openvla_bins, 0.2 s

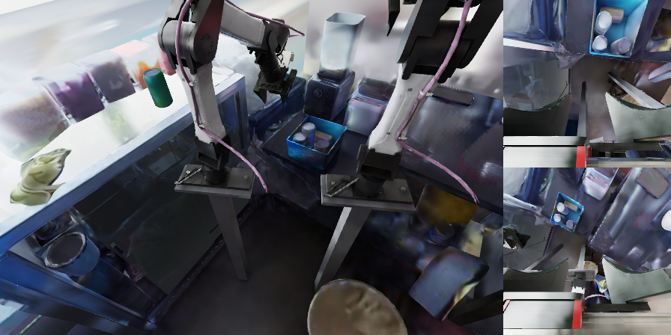R 379 -345 585, 16 22 96, 98 7 -18, 70. L 82 -236 834, 31 31 90, 87 29 -40, 71. Camera 818, -7 -67 -74

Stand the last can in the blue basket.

128 128 128 128 128 128 206 108 121 119 128 119 119 206
